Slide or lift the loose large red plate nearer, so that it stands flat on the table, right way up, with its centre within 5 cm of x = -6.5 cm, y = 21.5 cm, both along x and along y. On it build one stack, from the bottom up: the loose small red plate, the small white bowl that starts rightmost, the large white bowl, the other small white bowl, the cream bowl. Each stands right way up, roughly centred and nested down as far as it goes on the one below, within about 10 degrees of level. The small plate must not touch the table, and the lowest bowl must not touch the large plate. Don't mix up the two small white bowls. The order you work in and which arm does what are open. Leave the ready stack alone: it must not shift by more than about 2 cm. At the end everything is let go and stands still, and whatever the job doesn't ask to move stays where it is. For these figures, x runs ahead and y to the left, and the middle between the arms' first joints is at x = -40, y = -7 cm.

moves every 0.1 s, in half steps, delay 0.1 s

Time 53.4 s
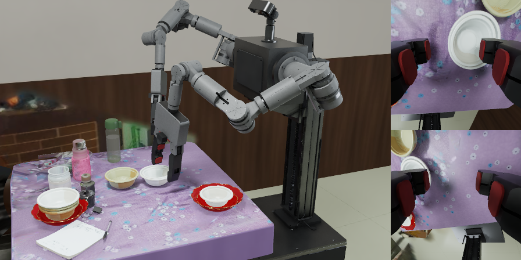C520 R455680740498595468510532594106e481547835 L466701674484597520448475582106e536618617

L499546504e508522503
L500510500
hold
hold
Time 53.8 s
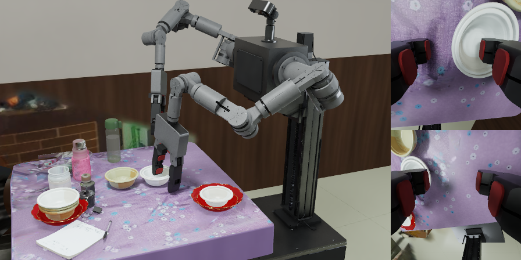C520 R455680740498595468510532594106e481547835 L466710674486597520448476582106e537623618

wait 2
L499500502500500500460
L500500500500500500460
L500500500500500500460
L500500500500500500460
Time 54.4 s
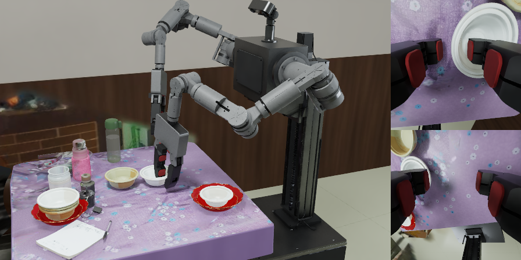C520 R455680740498595468510532594106e481547835 L466710674485597520448476582042e537623618

L500500500500500500487
L500500500500500500492
hold
hold
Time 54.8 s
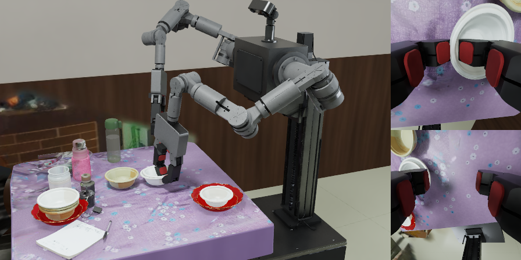C520 R455680740498595468510532594106e481547835 L466710674485597520448475582002e537623618

hold
L500488500
L500476500
L500460500
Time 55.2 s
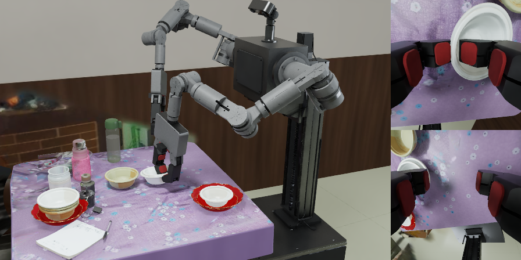C520 R455680740498595468510532594106e481547835 L466709674485597519448476582002e537622618

L500448500
L500444500
L500444500
L500468500
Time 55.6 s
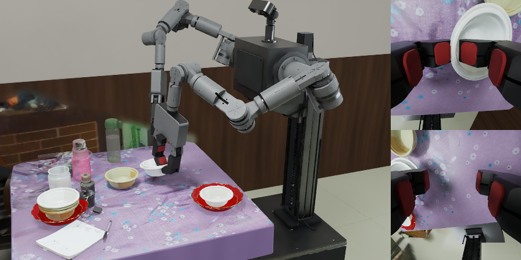C520 R455680740498595468510532594106e481547835 L466698674485597519448476582002e535617618

L500492500
hold
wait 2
L505502498503502499498e501502496
L522504493508506496498e509516482
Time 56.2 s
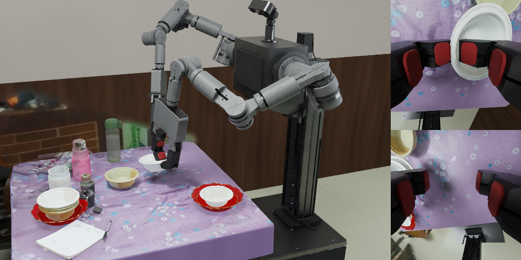C520 R455680740498595468510532594106e481547835 L465694674485597520449475582002e535615617

L543508486513510494498e518536462
L563510474518512492498e531552445
L576508460522516493498e546564434
L585506442522518497498e560572424
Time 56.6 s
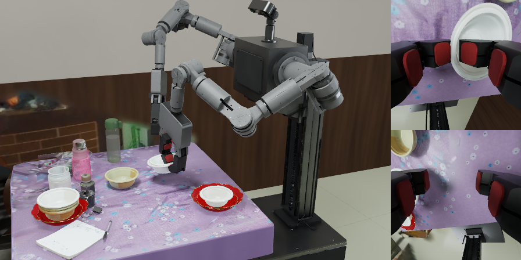C520 R455680740498595468510532594106e481547835 L476696670491594531454468583002e540623609

L591504425520518503498e574572419
L597504410516520508498e586568421
L602504397509520512498e592558427
L604504391502518513499e594546434
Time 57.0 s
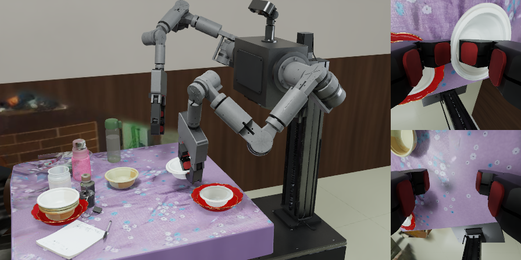C520 R455680740498595468510532594106e481547835 L495696653493589545468455584002e556637593

L601508392495518513499e594534441
L595508403491518512499e584524450
L583506418490516511499e571514462
L564506436491512507499e555508473
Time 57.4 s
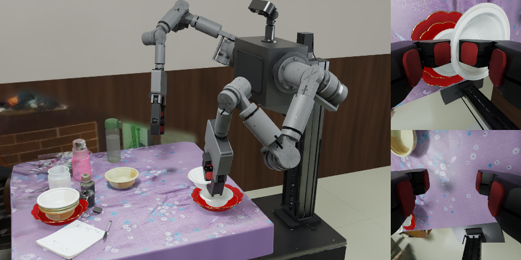C520 R455680740498595468510532594106e481547835 L516697631490590542484456589002e574644581

L539504463494508504499e531504486
L515502488e510500495
hold
hold
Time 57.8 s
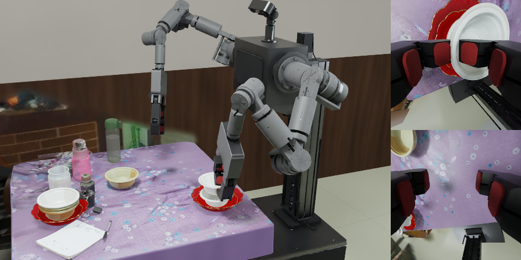C520 R455680740498595468510532594106e481547835 L523698624489591540490459591002e581645578

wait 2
L498512499e504504501
L496536499e514516507
L497542497e516520508
L501522498e509510505
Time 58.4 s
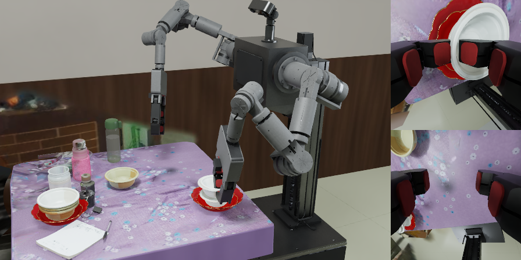C520 R455680740498595468510532594106e481547835 L522702624489591540490459591002e583647579

L500506500
hold
hold
hold
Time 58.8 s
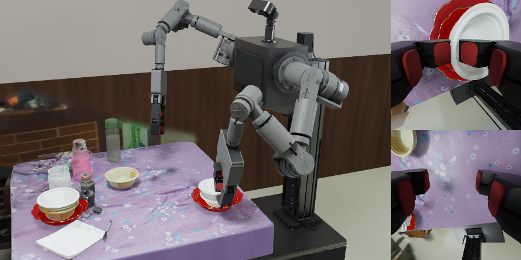C520 R455680740498595468510532594106e481547835 L523704624490591540490459591002e584648579

hold
L500480500500500500540
L500460500500500500540
L500444500500500500540
L500436500500500500540e479450469
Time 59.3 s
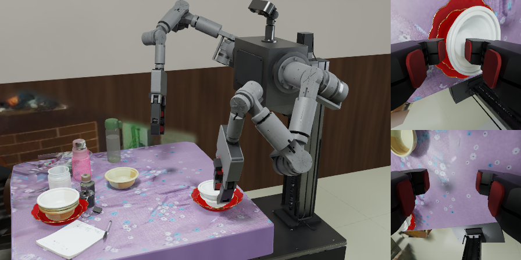C520 R455680740498595468510532594106e481547835 L523699624490591540490459591051e582645578

L500444500500500500540e488448464
L500454500500500500527
L498456499500500500515
L500456500
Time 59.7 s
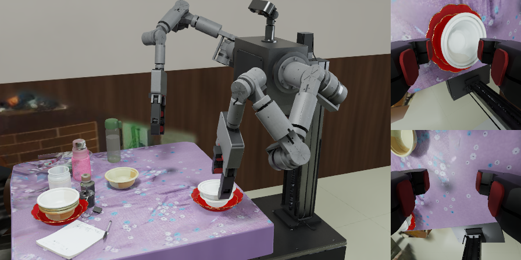C520 R455680740498595468510532594106e481547835 L522687625489591540490459591105e578637573

L500476500e501470479
L500494500e509482482
hold
hold
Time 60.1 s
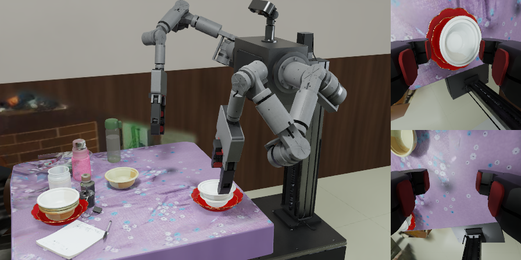C520 R455680740498595468510532594106e481547835 L522682624489591540490459591106e577632570

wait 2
L494500506501498498500e495500502
L473500522506490496500e481500510
L448500545509482493500e467500520
L424502564512474490500e451498529
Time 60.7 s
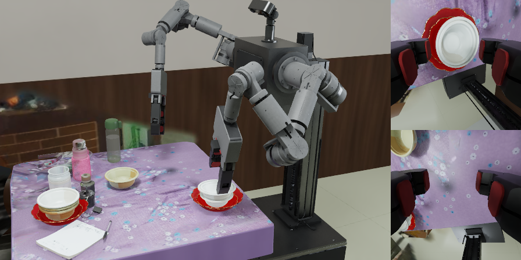C520 R455680740498595468510532594106e481547835 L519683628490590542484457589106e574632572

L405506578514466486500e441496540
L391510588511462481500e428488551
L383518594508458479500e421480559
L378524596502456482500e422474567
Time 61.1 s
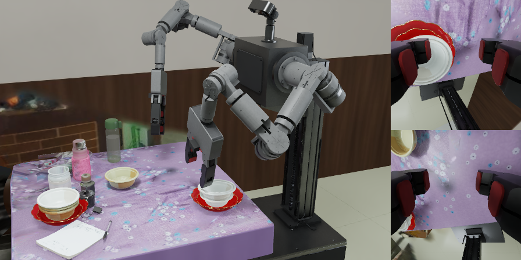C520 R455680740498595468510532594106e481547835 L495686647489587547452454574106e559629583

L377530591497456484500e421468576
L378532583491456488500e425460583
L380530571486458493500e431452585
L383524559483460500500e440446589
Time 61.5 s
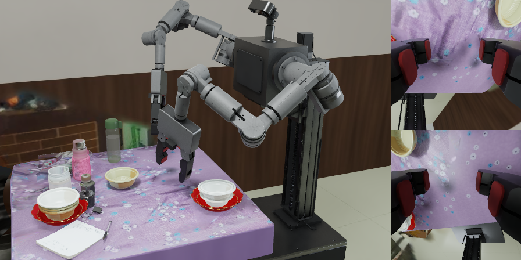C520 R455680740498595468510532594106e481547835 L472692664485590540428462558106e545623597

L385514546481464506500e452448585
L393504531481468510500e462448582
L404492523484472513500e472456571
L420486515486478514500e481462557
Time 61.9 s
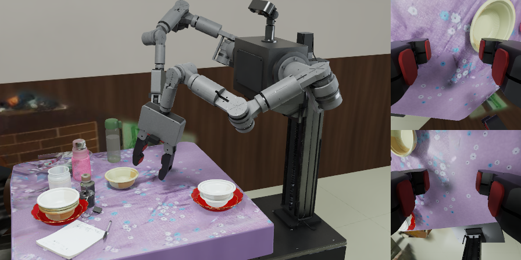C520 R455680740498595468510532594106e481547835 L449695672473594522416466542106e535613614

L440486508489486513500e488470545
L464488504493492508500e493484525
L489494502e498494512
hold
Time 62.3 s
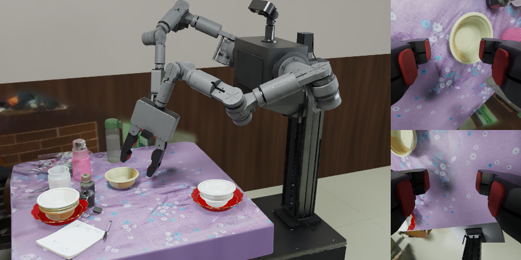C520 R455680740498595468510532594106e481547835 L438693674464593513415462536106e533607623

hold
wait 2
L488534504e501512509
L471596509e502532529
L473608505e504538531
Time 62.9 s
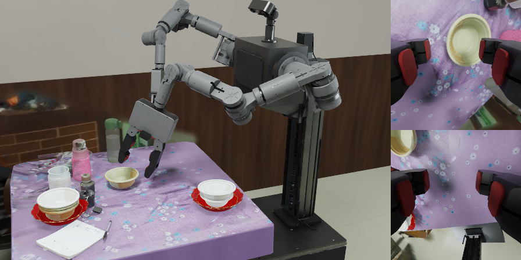C520 R455680740498595468510532594106e481547835 L435698674463592512415462536106e533608624

L490554505e503520514
L501512504
hold
hold
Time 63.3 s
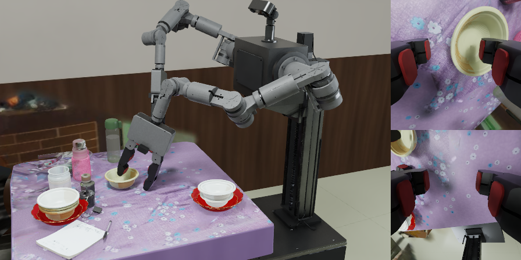C520 R455680740498595468510532594106e481547835 L434709675464593512415462536106e533612628

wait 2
L500500500500500500460
L500500500500500500460
L500500500500500500460
L500500500500500500460
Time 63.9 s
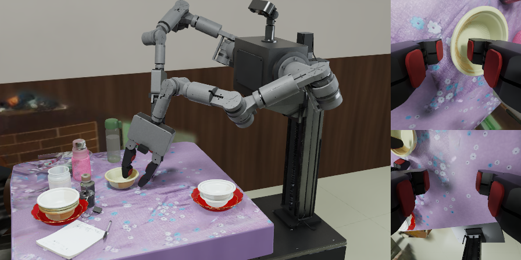C520 R455680740498595468510532594106e481547835 L434709675464593512415462536040e533612628

L499500497500500500491
L500500500500500500486
hold
hold
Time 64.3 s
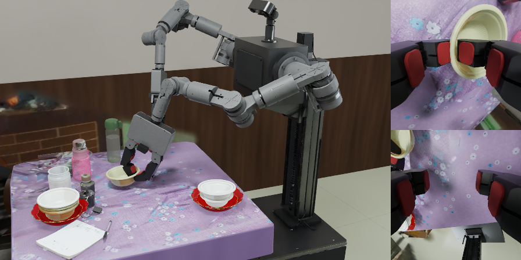C520 R455680740498595468510532594106e481547835 L434709675464592512415462536002e533612628

hold
L500488500
L500476500
L501460498
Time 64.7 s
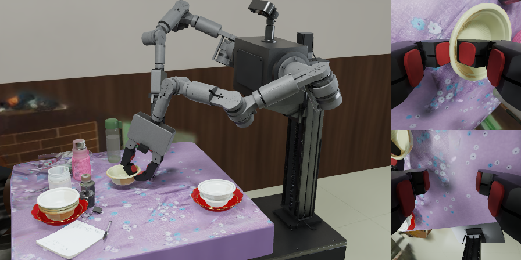C520 R455680740498595468510532594106e481547835 L434707675465593512415463536002e533611628

L500446500e499490508
L498444499e498488512
L498444499
L500468500
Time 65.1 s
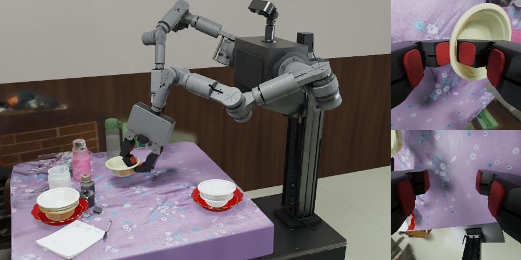C520 R455680740498595468510532594106e481547835 L434697675464593512415462536002e532609629

L499492502
hold
hold
hold
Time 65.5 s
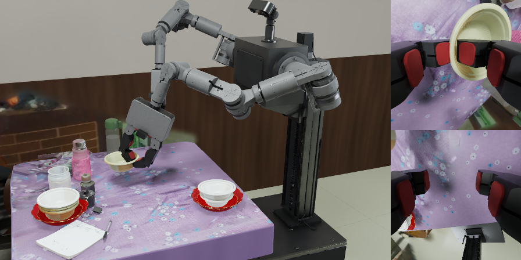C520 R455680740498595468510532594106e481547835 L433693675464592512415462536002e532606629

hold
L506502500503502499499e501504492
L520508497506506496499e503514480
L541516492507512492499e507524464
L560520488510516489499e512534449
L575518482515522488499e520544435
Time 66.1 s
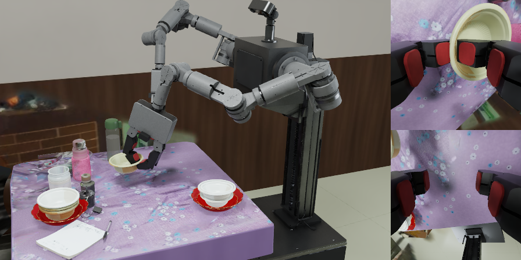C520 R455680740498595468510532594106e481547835 L439695674468593518416464540002e534610623

L587510472517526489499e529552421
L598502459517530494499e540556413
L606494449518534498499e551560406
L613488435514536503499e561554407
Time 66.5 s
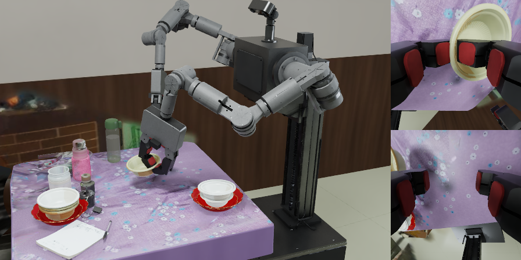C520 R455680740498595468510532594106e481547835 L458696667479591535424462553002e540621607

L619482424510540508499e570550408
L625482414505542510499e576540415
L629482409502542513499e583534419
L629484409496542516499e584526426
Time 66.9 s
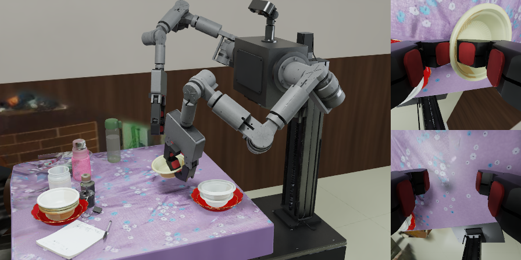C520 R455680740498595468510532594106e481547835 L484692651486588546446454571002e555631588

L626490412490540516499e581518436
L620494416488538515499e576510445
L608498425487534512499e568504454
L590500439486528508499e554498464
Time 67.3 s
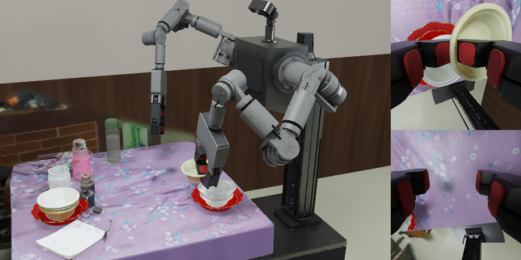C520 R455680740498595468510532594106e481547835 L510690633489590543475455586002e572634575

L568500454490522505499e537494475
L539500474493514502499e522498487
L514500490e508500496
hold
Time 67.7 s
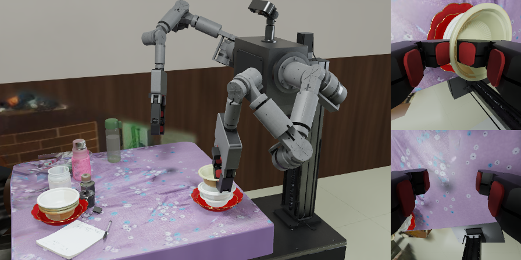C520 R455680740498595468510532594106e481547835 L522690624492592538488461591002e579634570

hold
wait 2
L498516499e510512502
L496544499e521528508
L496550499e523530508
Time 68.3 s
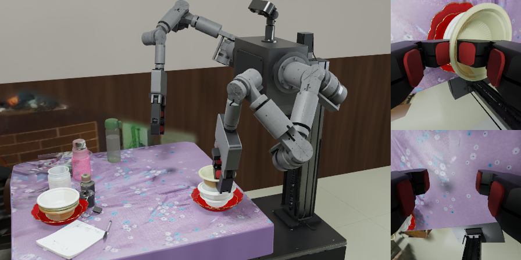C520 R455680740498595468510532594106e481547835 L522694624492592538489461592002e580635570

L500526500e513518505
L500506500
hold
hold
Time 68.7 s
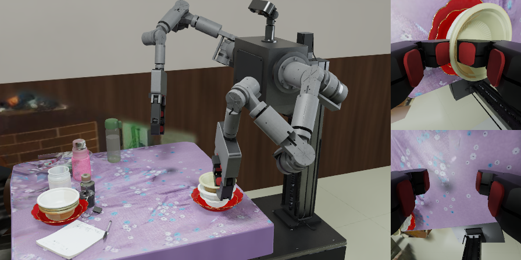C520 R455680740498595468510532594106e481547835 L523698624493592538489461591002e582638571

hold
L500484500500500500540
L500468500500500500540
L500450500500500500540
L500438500500500500540
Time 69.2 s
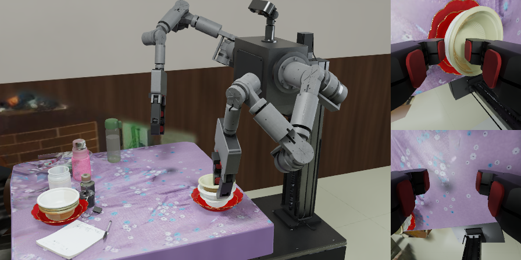C520 R455680740498595468510532594106e481547835 L522693624493592538489461591051e580635571

L499442502501500503540
L500450500501500503527
L500452500500500500520
L498450499500500500505e487452483
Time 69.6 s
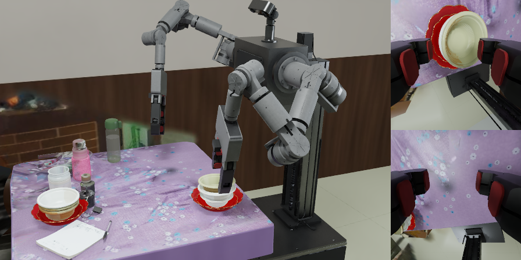C520 R455680740498595468510532594106e481547835 L522681624492592539489460591105e576629569

L498470499e497466486
L500492500
hold
hold
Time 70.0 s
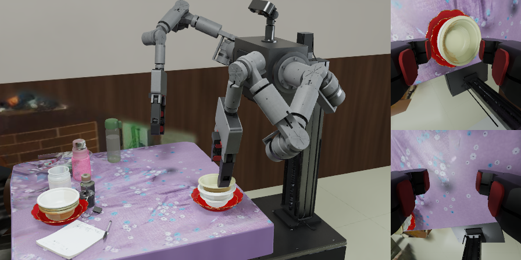C520 R455680740498595468510532594106e481547835 L522676624491592539489460591106e575622566

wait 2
L502478488
L504456478
L503446474
L503446475e506442479
L501470485e508460484
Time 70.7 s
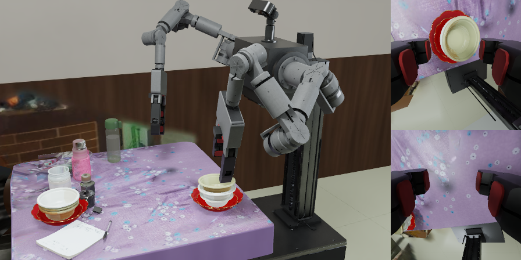C520 R455680740498595468510532594106e481547835 L523666619492592539489460591106e575617565

L499492496
hold
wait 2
L499508508
L498516516
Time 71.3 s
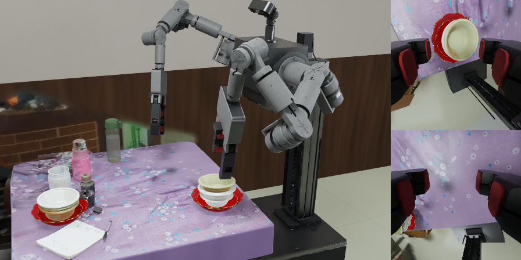C520 R455680740498595468510532594106e481547835 L523665619491592539489460591106e575613563

L499520521
L499520521
L498520518e500504500
L498520518499500497500e500504500
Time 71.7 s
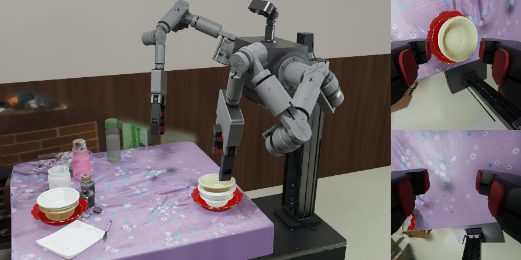C520 R455680740498595468510532594106e481547835 L522669623491592539490460591106e575616564

L498518518
L498520518
L499520521
L499520521
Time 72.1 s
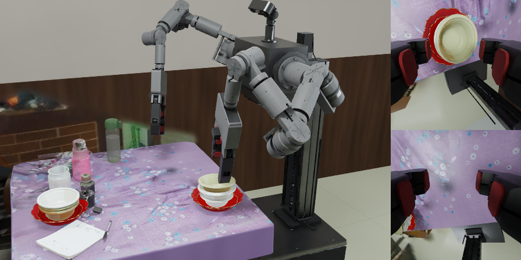C520 R455680740498595468510532594106e481547835 L522674628492592538489461591106e574618565

L498520518
L498520518
L499520521
L499514515
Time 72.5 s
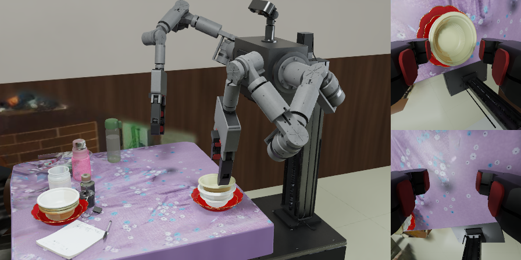C520 R455680740498595468510532594106e481547835 L522677631492592538489461591106e574621566

L498512510
L499514508e506500496
L500520506e510504495
L499526502
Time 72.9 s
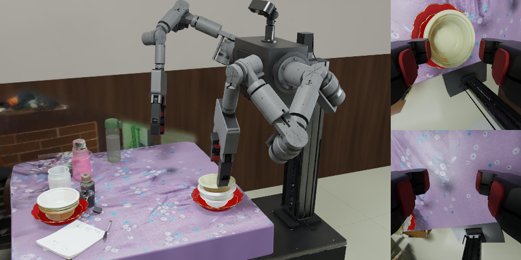C520 R455680740498595468510532594106e481547835 L521680634492592539489461591106e574623567

L500520500
L500508500
hold
L500490500
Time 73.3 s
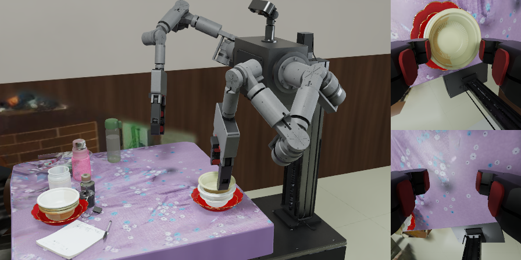C520 R455680740498595468510532594106e481547835 L521684634492592538489461591106e575624567

L500480500
L504454478
L506430453
L507422445
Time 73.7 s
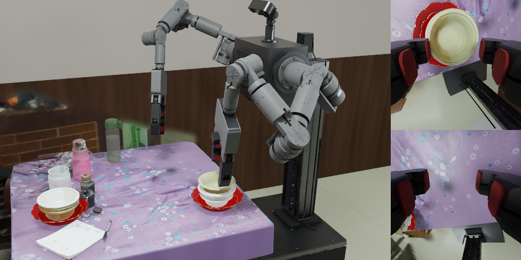C520 R455680740498595468510532594106e481547835 L522675629493592539489461591106e575619565

L507424445
L505456470
L501488492
L502500501
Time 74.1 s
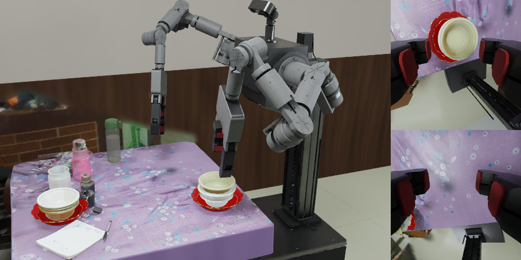C520 R455680740498595468510532594106e481547835 L523665622492592538489461591106e576611562

hold
hold
hold
hold
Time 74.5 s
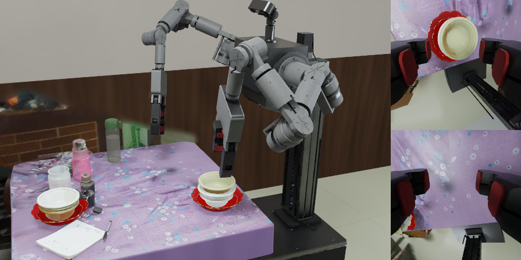C520 R455680740498595468510532594106e481547835 L523665622492592538489461591106e576611562

hold
hold
hold
hold
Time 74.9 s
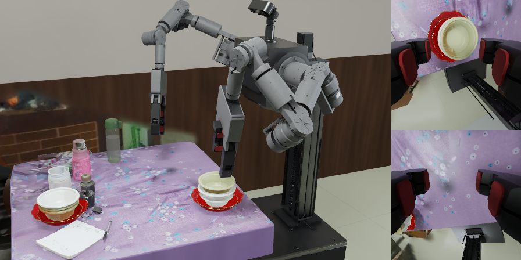C520 R455680740498595468510532594106e481547835 L523665622492592538489461591106e576611562

hold
hold
hold
hold
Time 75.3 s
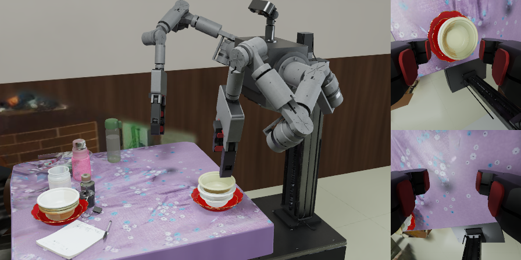C520 R455680740498595468510532594106e481547835 L523665622492592538489461591106e576611562

done
